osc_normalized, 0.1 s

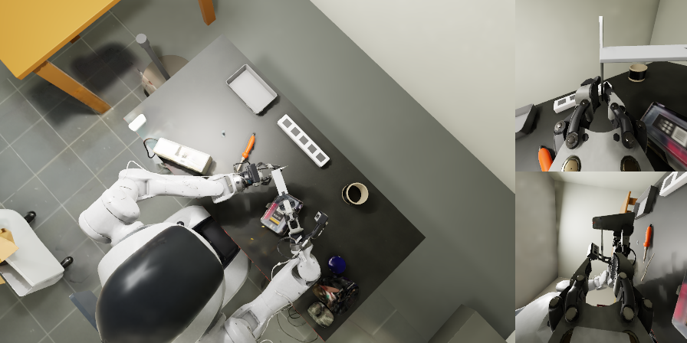R 404 -76 224, 42 90 11, 16 5 -99, 36. L 476 31 174, 89 -43 12, -42 -90 -12, 4. Camera 306 -26 1275, 9 10 -99, 73 -69 0

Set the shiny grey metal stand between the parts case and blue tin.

[0.009, 0.020, 0.004, 0.004, -0.004, 0.003, 0.41, 0.000, 0.000, 0.000, 0.000, 0.000, 0.000, 1.00]
